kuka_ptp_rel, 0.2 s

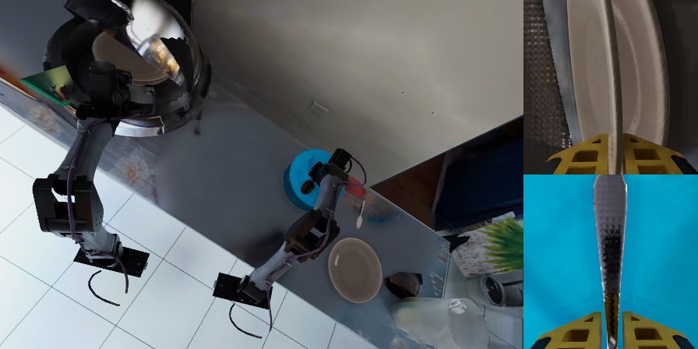R joints -18 124 106 -46 3 11, 493 -403 103, 40 -19 -90, -49 -87 -3, 9. L joints 15 98 81 -9 4 92, 507 360 263, 89 17 -43, -42 -8 -90, 4. Camera -4 0 988, 42 -17 -89, 23 -93 28

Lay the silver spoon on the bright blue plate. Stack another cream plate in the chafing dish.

R: PTP_REL {A1 -0.02, A2 -0.14, A3 -0.21, A4 0.08, A5 -0.01, A6 -0.01}
R: GRIP(0.0)
L: PTP_REL {A1 -0.02, A2 -0.02, A3 0.08, A4 -0.06, A5 -0.09, A6 -0.05}
L: GRIP(0.0)
